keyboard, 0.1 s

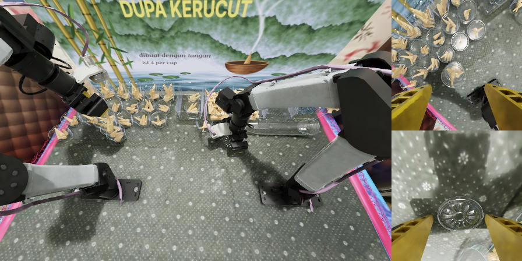R 149 545 292, 1 100 0, -18 0 98, 90. L -321 342 309, 16 97 19, 80 -1 -61, 90. Camera 557, -1 85 52, 100 1 0

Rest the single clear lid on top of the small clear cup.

R> x5
